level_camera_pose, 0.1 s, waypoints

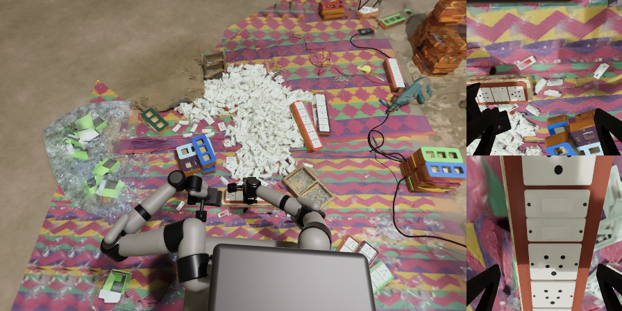R 84 1357 556, -1 100 1, -1 -1 100, 89. L -112 1157 438, 1 100 1, -100 1 8, 89. Camera 1434, 0 86 50, 100 0 0
R521839389499600501499499600089 L472789360501600501400501508089

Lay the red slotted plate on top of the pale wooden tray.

R524826390500600501501499600090
